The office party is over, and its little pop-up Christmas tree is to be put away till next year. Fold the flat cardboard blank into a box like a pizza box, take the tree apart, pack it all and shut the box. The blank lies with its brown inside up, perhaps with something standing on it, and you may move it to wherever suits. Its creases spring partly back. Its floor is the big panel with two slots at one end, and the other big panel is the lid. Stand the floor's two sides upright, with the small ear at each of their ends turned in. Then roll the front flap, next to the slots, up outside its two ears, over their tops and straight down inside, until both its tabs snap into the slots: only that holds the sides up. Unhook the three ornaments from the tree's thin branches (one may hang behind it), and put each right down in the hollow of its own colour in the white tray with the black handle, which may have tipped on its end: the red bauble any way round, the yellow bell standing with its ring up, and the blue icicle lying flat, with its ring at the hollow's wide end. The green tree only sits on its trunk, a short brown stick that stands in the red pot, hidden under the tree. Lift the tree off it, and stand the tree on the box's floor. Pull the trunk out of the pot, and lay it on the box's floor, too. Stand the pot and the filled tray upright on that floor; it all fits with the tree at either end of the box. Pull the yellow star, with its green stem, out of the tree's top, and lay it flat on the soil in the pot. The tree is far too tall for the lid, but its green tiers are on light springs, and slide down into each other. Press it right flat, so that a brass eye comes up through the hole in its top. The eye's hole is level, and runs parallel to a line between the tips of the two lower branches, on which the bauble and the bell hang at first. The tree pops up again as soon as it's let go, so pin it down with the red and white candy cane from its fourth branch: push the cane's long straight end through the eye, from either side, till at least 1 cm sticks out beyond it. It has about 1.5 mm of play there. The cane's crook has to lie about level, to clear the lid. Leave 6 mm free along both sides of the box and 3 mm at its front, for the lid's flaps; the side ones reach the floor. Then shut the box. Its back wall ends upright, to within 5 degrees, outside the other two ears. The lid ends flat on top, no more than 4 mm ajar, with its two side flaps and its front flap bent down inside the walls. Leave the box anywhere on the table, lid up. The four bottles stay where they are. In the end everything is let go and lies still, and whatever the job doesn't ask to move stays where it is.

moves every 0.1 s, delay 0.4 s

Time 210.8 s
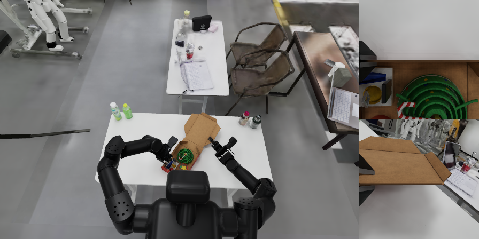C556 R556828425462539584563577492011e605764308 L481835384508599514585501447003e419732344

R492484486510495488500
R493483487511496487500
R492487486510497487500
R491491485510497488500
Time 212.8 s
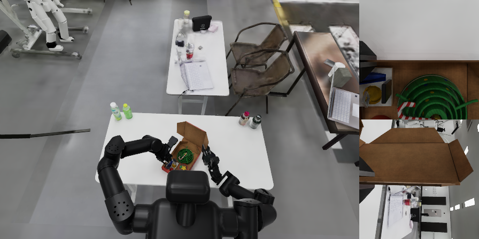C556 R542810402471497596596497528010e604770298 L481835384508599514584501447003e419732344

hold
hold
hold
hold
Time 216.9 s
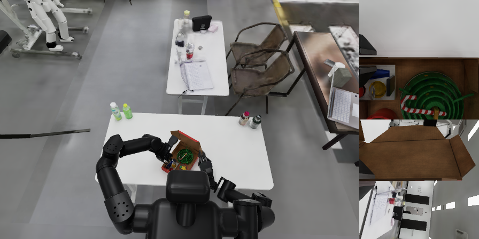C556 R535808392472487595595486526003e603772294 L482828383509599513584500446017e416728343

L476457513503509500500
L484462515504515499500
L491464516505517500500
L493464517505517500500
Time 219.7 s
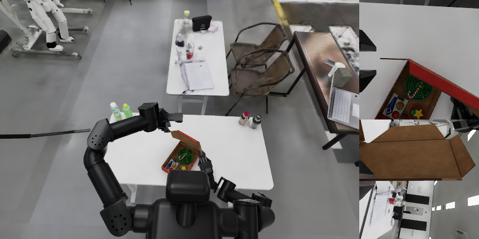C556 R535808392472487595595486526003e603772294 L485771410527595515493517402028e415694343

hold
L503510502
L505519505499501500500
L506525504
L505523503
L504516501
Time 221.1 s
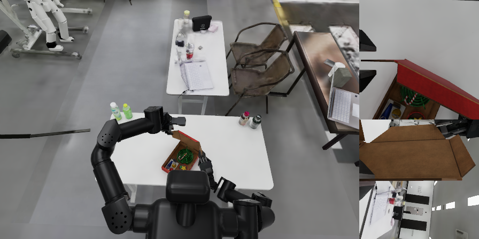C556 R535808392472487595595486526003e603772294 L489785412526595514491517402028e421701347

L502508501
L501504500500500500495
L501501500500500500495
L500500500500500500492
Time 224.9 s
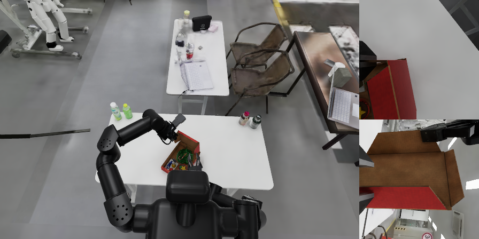C556 R524808383488484598599488510037e593778291 L494789404520594528576503436003e421718347

R504504486 L502500498500492499500
R503503488 L502500499500493499500
R503502492 L500500500500495499500
R502501497 L501500499499491499500
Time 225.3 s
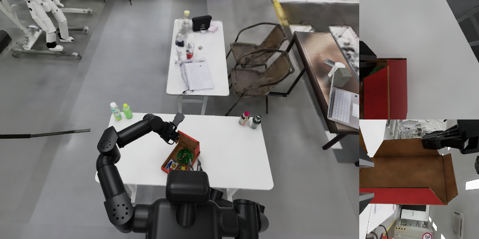C556 R525809376488485598599488511037e595778286 L495789403518594529585500448003e420720347

L504499498498485498500
L501500500500496499500
L496501501501510501500
L493500502501514503500
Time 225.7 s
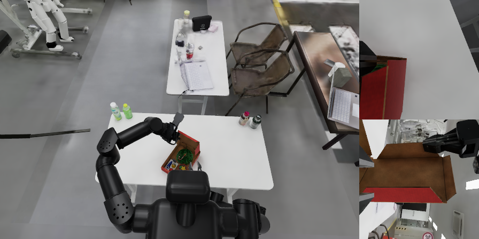C556 R525810372488485598599488511037e596778284 L496789403516594531591498458003e420722346

L494499503502514503500
L497498503501508502500
L499498501
hold
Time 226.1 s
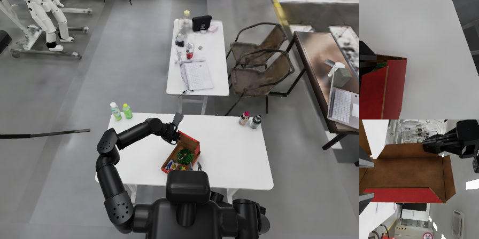C556 R525810372488485598599488511037e596778284 L495789403518594530588498453003e420722346

hold
hold
hold
L496503494506500497500
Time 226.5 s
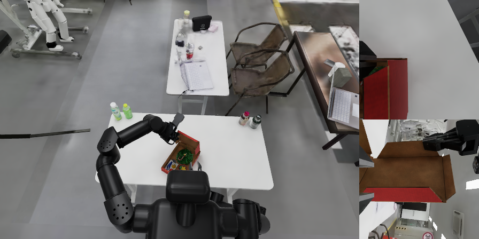C556 R525810372488485598599488511037e596778284 L494789403518594529585500447003e420721347

L491507487511500494500
L487513481511500492500
L488514480511500492500
R499492493495496496500 L489515480511500492500
R498484487489492492500 L490516480511500493500
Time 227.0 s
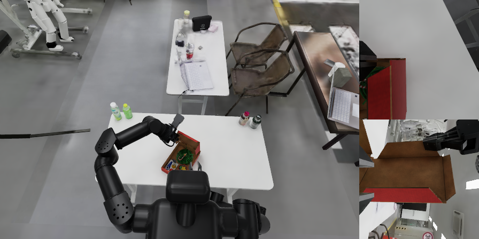C556 R525810372488485598599488510037e597778284 L493790401522590537584501446003e414723343

R498479482487490490500 L491518481511500493500
R496478481487490490500 L491520481510500492500
R496477483487490491500 L490522481510500492500
R496475484487490491500 L490523481510500493500
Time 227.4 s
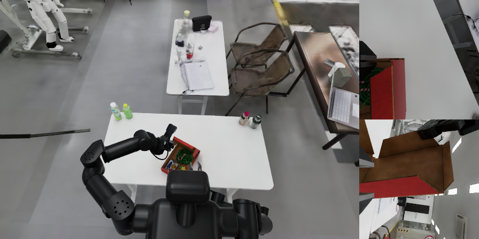C556 R525807370482494598597483517037e603774283 L489795395532579552584502446003e400730331

R496475484487490491506 L491524482509500493500
R495474486488490491506 L491525483509500493500
R490475489489490490506 L492527484510500493500
R486475493489490490500 L492528484510499493500
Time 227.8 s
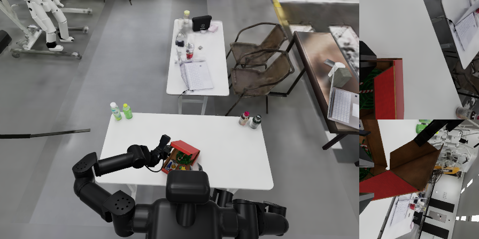C556 R524800363469518593590475535037e617762283 L486801390540564565584502446003e391736319

R480479500489490491500 L492529485509499493500
R476482508490490491500 L493530487509500494500
R475487515490490491500 L494531488510500494500
R475490519490491491500e462515545 L495531489510500494500
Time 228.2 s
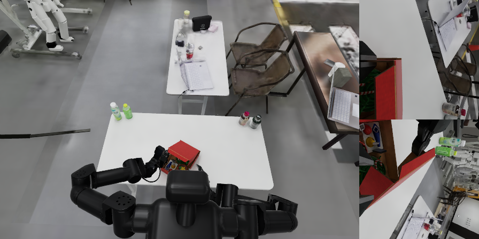C556 R520794357461543582580471553044e622755289 L483808386547547575584502447003e389743311

R478493520491492492505e461511542 L497522492504500497500
R480494517492493494505 L498513494
R486497515494495494500 L500504498
R491497510497498497500 L500503498
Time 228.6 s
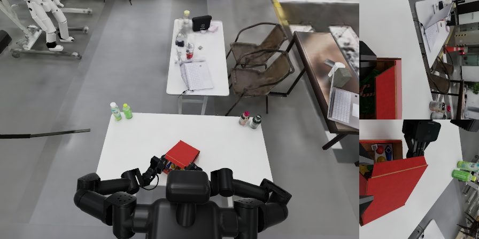C556 R511791359458563565567473569044e614758304 L481817383551528582585501447003e391750307

R492498507497498498500 L500503498
R493501504496497497500e493486520 L500503498
R492499506497497497500e494482522 L500502498
R494500507497497496500 L500501499
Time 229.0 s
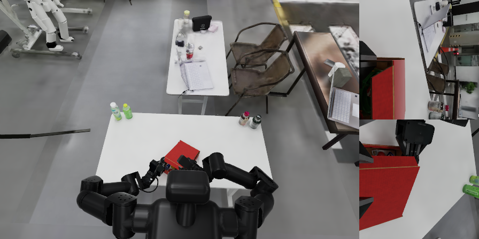C556 R505790364458572556560475576048e603759317 L481819382551528582585501447003e393754306

R493500506497497497500
R493500505497497497500
R494500503497498498500e495485515
R496500503e499487510
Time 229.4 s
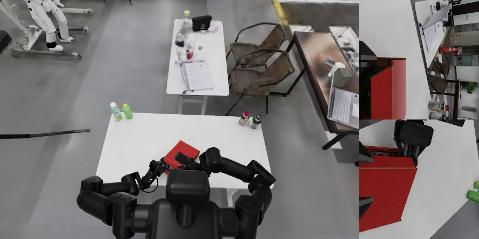C556 R503791365459577549555478580048e600754324 L481820382551528581585501447003e393754306

R500500503
hold
hold
hold
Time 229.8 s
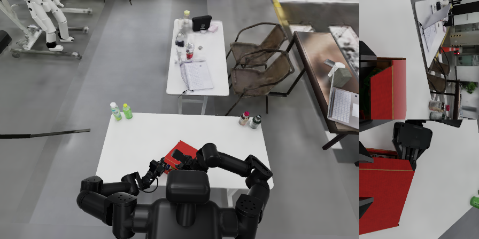C556 R501791366460580545552479583048e597751328 L481820382551528581585501447003e393754306

hold
R500509499
R501519498
R501525495499499499500
R501525494e505504494
R501521496e505502496
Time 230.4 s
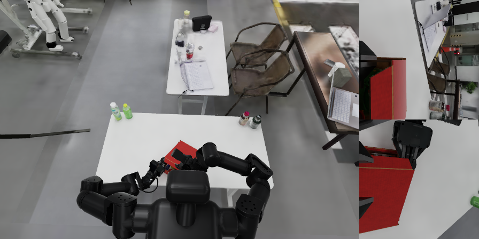C556 R501792367460579546552479582048e598751328 L481820382551528581585501447003e393754306

R502518498
R501511501
R502509501
R504507503
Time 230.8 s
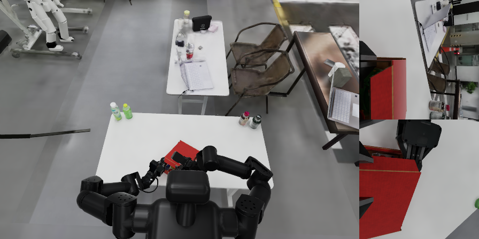C556 R501801366460580545552479583048e599753326 L481820382551528581585501447003e393754306

R505507503
R505506504
R506506506
R503501500
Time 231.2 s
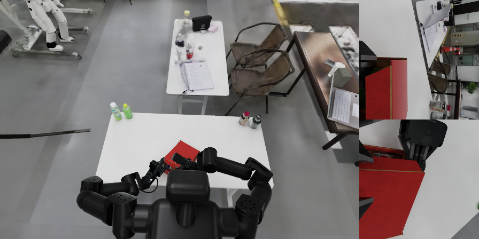C556 R501803367459580545551479583049e600753325 L481821382551529581585501447003e393754306

R500496495
R498496495
R497498497
R499500498
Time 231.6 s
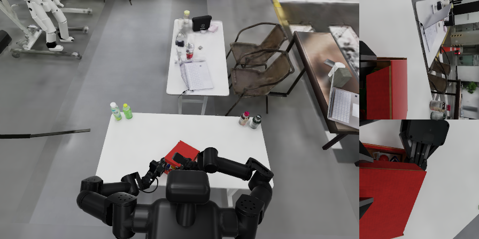C556 R502805367460580545552480583049e600753325 L481820382551529581585501447003e393754306

R499500498
R499500498
hold
hold
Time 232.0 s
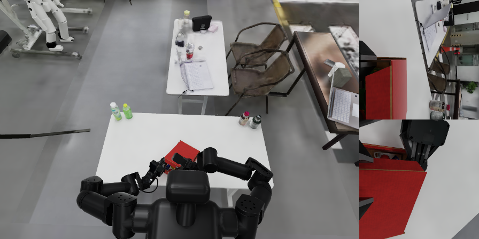C556 R501804366461580545552479583049e599753325 L481820382551528581585501447003e393754306

hold
R499488501497502501489 L500500500500500500514
R499477502494505502489 L500500500500500500510
R498481513492508503473 L496499494500500500506
R497492519490509503479 L493497489
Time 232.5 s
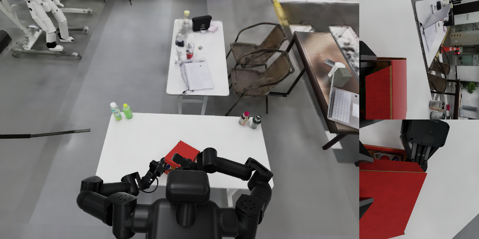C556 R501804366460580545552479583049e599753326 L481820382551528581585501447003e393754306

R496500520490510502468 L489498485
R496503520490510502478 L489498484
R498508512494506501490 L485498477499501501500
R500511507499503500500 L483497470498501501500
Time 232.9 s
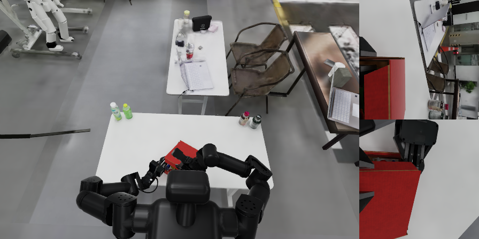C556 R500798368461584537559492580022e597752328 L480819380551528581584501447012e392753305

R499512501 L489509467495504503500
R500512499 L498519466492508505500
R500510500 L501522467492509506500
R500511498 L502523470493509506494
